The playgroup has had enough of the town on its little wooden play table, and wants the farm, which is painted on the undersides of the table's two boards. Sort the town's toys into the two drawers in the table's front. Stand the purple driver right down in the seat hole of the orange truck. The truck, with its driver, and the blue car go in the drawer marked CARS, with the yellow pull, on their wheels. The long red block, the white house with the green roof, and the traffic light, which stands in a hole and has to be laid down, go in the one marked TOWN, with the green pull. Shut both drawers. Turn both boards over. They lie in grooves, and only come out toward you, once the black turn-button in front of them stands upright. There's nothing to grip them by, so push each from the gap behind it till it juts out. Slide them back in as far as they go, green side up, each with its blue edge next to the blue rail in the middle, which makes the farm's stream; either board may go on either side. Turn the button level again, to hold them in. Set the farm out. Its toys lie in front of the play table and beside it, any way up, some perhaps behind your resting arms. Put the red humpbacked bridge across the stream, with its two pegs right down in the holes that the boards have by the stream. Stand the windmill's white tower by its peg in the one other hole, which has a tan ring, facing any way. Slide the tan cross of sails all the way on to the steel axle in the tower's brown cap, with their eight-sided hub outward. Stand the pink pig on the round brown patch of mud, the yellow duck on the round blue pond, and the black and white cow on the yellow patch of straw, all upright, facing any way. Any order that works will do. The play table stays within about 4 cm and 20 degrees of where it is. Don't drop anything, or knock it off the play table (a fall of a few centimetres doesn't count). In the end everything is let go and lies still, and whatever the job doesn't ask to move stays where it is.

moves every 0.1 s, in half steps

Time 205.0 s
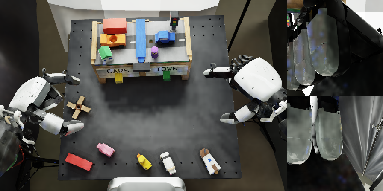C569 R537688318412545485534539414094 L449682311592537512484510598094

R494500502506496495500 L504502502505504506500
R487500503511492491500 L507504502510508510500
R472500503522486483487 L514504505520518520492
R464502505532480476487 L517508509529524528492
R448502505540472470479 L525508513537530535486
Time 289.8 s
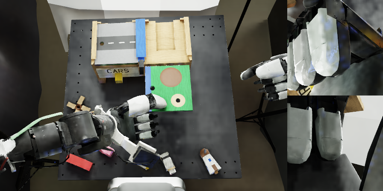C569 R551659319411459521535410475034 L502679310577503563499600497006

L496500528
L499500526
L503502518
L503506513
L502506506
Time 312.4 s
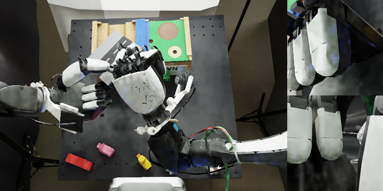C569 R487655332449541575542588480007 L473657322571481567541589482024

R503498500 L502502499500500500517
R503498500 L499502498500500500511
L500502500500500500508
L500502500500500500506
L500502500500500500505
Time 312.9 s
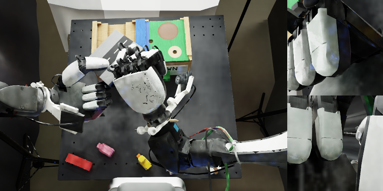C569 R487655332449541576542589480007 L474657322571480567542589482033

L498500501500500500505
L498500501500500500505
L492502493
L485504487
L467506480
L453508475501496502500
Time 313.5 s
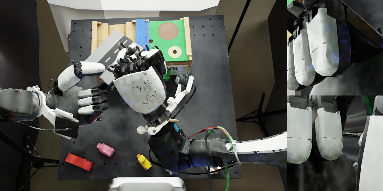C569 R487655332449541576542589480007 L470658318572479566542589482034

L431508492502490503500
L417506510505486506500
R500500500498500501496 L404498543509478508500
L397494566510474510500
R496502495486496511496 L396490582512474509500
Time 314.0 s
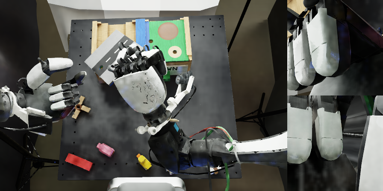C569 R487655332449541576542589480007 L454658323565479573540591491034

R494504492476492521496 L397490586513476510500
R489508483463486534496 L408492578512478509500
R490508480453484541496 L424494566510482507500
R490510477446486549496 L448496547508486504500
R489510476443486554496 L466500534505490504500
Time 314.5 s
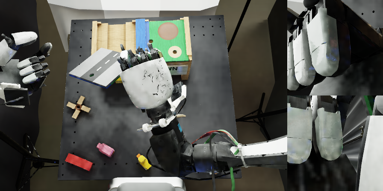C569 R483659328425543549514584448007 L432656340552475581534594507034

R488514474441488555496 L485500517
R491514474441490555496 L496502505
R488516474443494557496
R488516474443498557496
R487516473441502558496
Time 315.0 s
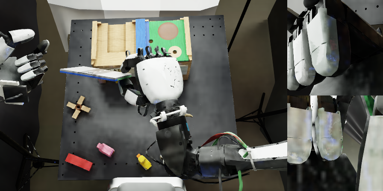C569 R479663321405517528482545412007 L431656342551475582534594508034

R485516474443504557496
R484518472444506558496
R484520472444508558496
R481522469441512558496
R480522467441514558496
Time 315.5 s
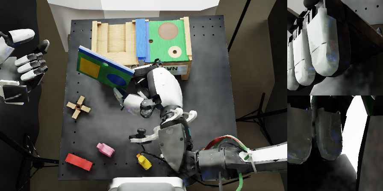C569 R477667316410481539464483408007 L431656342551475582534594508034

R474520467443518557496
R473520465441520555496
R471520462443522554496
R470520460443524554496
R468522459443528551496
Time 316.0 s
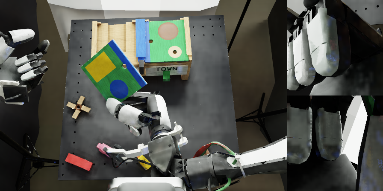C569 R473672310437468571469426440007 L431656342551475582534594508034

R467520460442530549496
R464520457442534547496
R464518457443538544496
R463518465450534536496
R465514477457530530496
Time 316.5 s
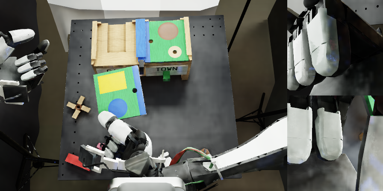C569 R468678303476492597490401490007 L431656342551475582534594508034

R472510493469524522496
R478508501478518514496
R487504510489510509496
R490500513495502504496
R494500509
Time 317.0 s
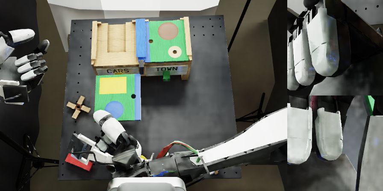C569 R465679304488504599498400503007 L431656342551475582534594508034

R498498504
hold
hold
R496500498
R496500498
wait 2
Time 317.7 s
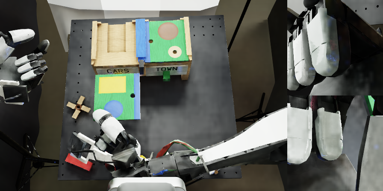C569 R465679304487504599499400504007 L431656342551475582534594508034

hold
R496498508
R494496515
R497496525
R499498531
R505500529
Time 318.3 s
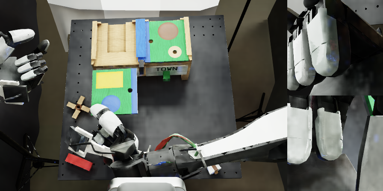C569 R463679308486504599499400504007 L431656342551475582534594508034

R507500522
R508500514
R505500506
hold
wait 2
R502500506
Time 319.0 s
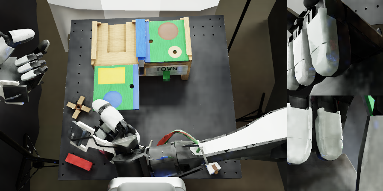C569 R464679310487504599499400504007 L431656342551475582534594508034

R502500509
R503502513
R502502516
R503502513
R501504512
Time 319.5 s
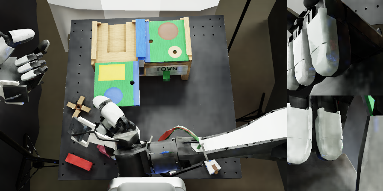C569 R464679313487504599499400504007 L431656342551475582534594508034

R499508508
R499508506
R501508502
R501506504
R502504509
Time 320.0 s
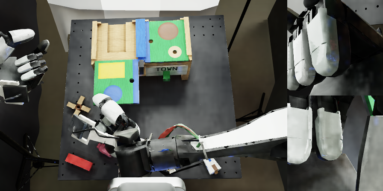C569 R464680314487504599499400503007 L431656342551475582534594508034

R503502513500498500497
R504502515
R504502515
R504502512500500500497
R503502510
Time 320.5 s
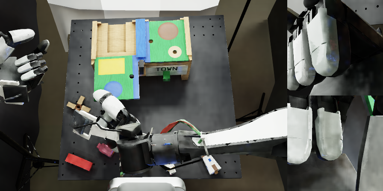C569 R464680317485503599499400503007 L431656342551475582534594508034

R502502506
R502502503
hold
hold
R502502506500498500497
R504500512
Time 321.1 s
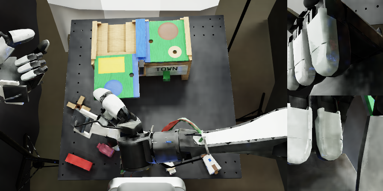C569 R464680318484503599499400503007 L431656342551475582534594508034

R505500526500496500497
R504500538
R504500548
R502498552
R503498543
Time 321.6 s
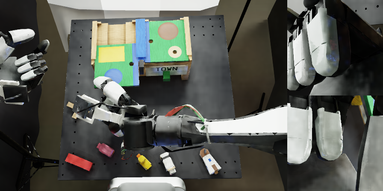C569 R464680326480503598499400503007 L431656342551475582534594508034

R504498532
R506498521500504500530
R505498514502504499530
R506498511502502499523
R501500502500500500515
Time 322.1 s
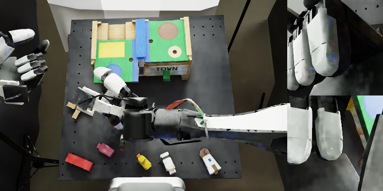C569 R464679330482502598499400502023 L431656342551475582534594508034

R502502499500500500510
R502502499500500500507
R502502499500500500506
R500502500500500500505
R499502498500500500505
R499500498500500500505
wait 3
R501500484
R500500470
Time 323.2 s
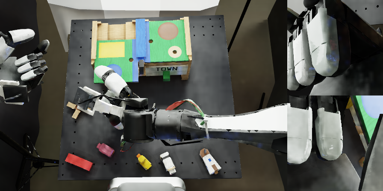C569 R465679329483502599500400502027 L431656342551475582534594508034

R511494449499504498500
R527486439499510498500
R542476466499514498500
R550470497502518499500
R537476532502514499500
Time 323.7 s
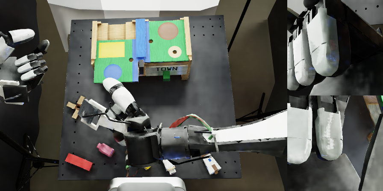C569 R472676321493504600500400504028 L431656342551475582534594508034

R520488553502506499500
R508496560
R506498561
R505498552
R504498542
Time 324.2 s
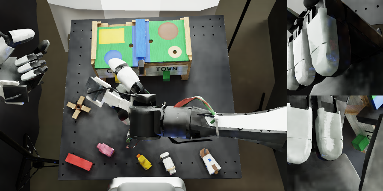C569 R474675333496503600499400503028 L431656342551475582534594508034

R502498526
R499498516
R497498510
R499498506
R500496507
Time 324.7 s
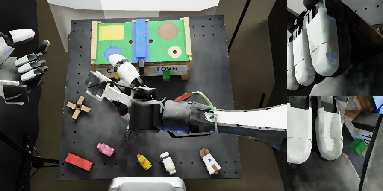C569 R474675335496504600499400504028 L431656342551475582534594508034

R500496507
R500496507
R500496507
R502496506
R502496506
R500488497503500500507
R501478489504500499507
R501456479511492494530
R504440472514484489529
R511440471524474482540
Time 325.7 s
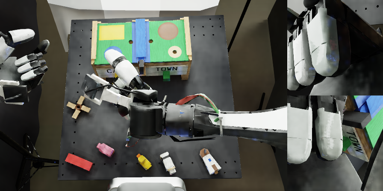C569 R473666333487495599494400494049 L431656342551475582534594508034

R519444478533468477540
R526462491542466473538
R530480497545464470527
R530498500546464468516
R530506500544466466510
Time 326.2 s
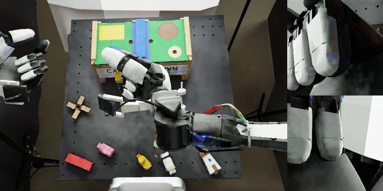C569 R477658331451467581478415452086 L431656342551475582534594508034

R528510501545468463507
R526510501545468463505
R526508501545470460505
R524508502544470459500
R522506503546472458500
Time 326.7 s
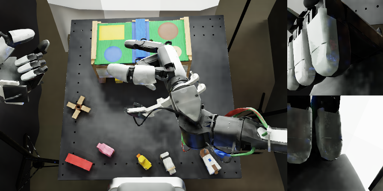C569 R480659331421462549474448419088 L431656342551475582534594508034

R524506505546474458500
R524506505544474456500
R522506503544474456500
R521504504544476456500
R521506504545478453500
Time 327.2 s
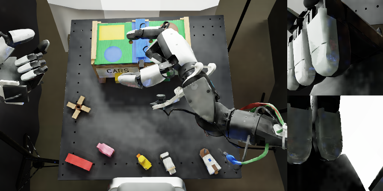C569 R484660332401488512487500401089 L431656342551475582534594508034

R520504503545478453500
R517502502543478454500
R517502502544478456500
R515500503546478455500
R517500502546480452500
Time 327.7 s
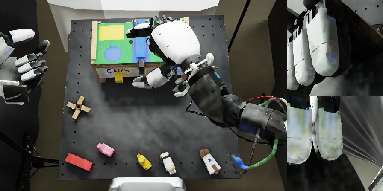C569 R487662332405530496516540410089 L431656342551475582534594508034

R516498501545480453500
R513498500546480455500
R512500499546480455500
R512502499545482453500
R512502499545482453500
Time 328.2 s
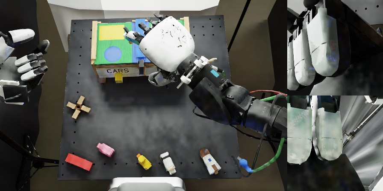C569 R491662334427568503551559437089 L431656342551475582534594508034

R510500497546482455500
R509500496548482454500
R508500494545482453500
R507502492545482453500
R508508494544482456500
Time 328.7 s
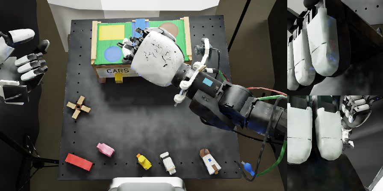C569 R494662335458586529582549472089 L431656342551475582534594508034

R507516492543482457500
R510540493538486461500
R507556492533490467500
R501568489521494479500
R496572488510496487500
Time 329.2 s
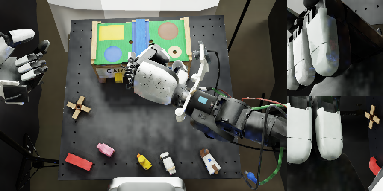C569 R498672335481582553596527492089 L431656342551475582534594508034

R493554490
R491534492
R492514493
R494504495
R495502496
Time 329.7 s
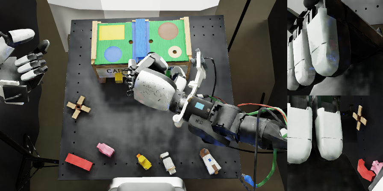C569 R497678335482583554596525493089 L431656342551475582534594508034

R496500495
R496500495
R496500495
R496500495
R498500497
hold
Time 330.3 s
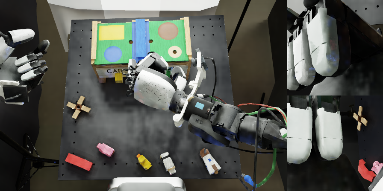C569 R497678335482583553596526492089 L431656342551475582534594508034

hold
R506500498
R514500499
R524496502
R534492504
R536492505
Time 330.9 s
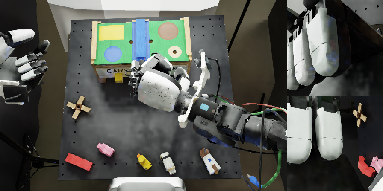C569 R500678334481583552596527493089 L431656342551475582534594508034

R534494504
R534500504
R534502504
R532508506
R529514505
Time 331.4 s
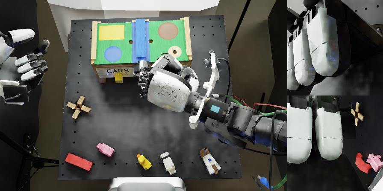C569 R505678333479582553596528494089 L431656342551475582534594508034

R524516505
R521518504
R516512505
R511506504
R505494504
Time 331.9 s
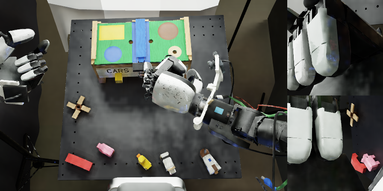C569 R507680333480582553596527494089 L431656342551475582534594508034

R502484503
R504478505
R501476504
R502484503
R504494502
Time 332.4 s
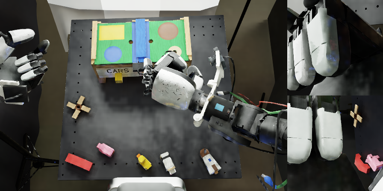C569 R507677334481583553596527493089 L431656342551475582534594508034

R504498502
R504498502
R504498502
hold
hold
hold
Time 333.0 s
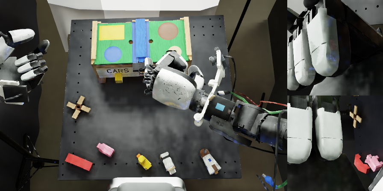C569 R507677334481583553596526493089 L431656342551475582534594508034

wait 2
R500494497
R501486494
R504484489493496498500
R511486484488494497500
R520490480486492491496
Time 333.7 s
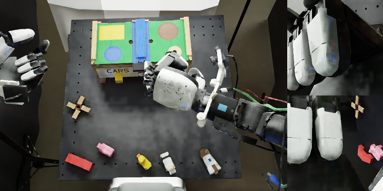C569 R507675331480587545597525494089 L431656342551475582534594508034

R523498475481492489500
R527504472483490488492
R525508471480488487493
R527512467477486487488
R527512467477484487491
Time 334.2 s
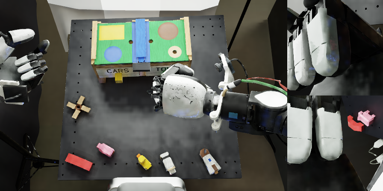C569 R512679320484597519599516499080 L431656342551475582534594508034

R532518456471480485485
R537524449464478482489
R539530440457474480482
R539534432451472479487
R540538427447470480483
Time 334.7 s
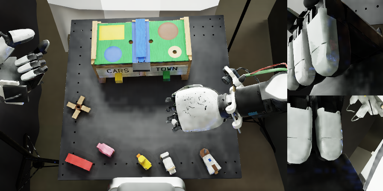C569 R522686304500597478599503513058 L431656342551475582534594508034

R533542422443470481488
R532544420441470479490
R532546417441468479494
R527540427447472483500
R521536436453476485500
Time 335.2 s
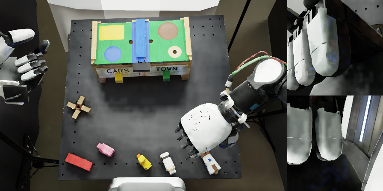C569 R531695285524575438594499535047 L431656342551475582534594508034

R513526457467482490500
R508520468477486493500
R501510484488494497500
R498504494
hold
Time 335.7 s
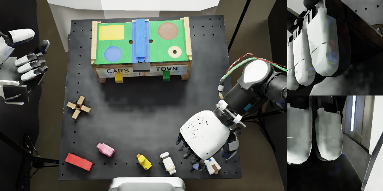C569 R532698280531565431591500541047 L431656342551475582534594508034

hold
hold
R499510498
R499516498
R499530498
R499538498
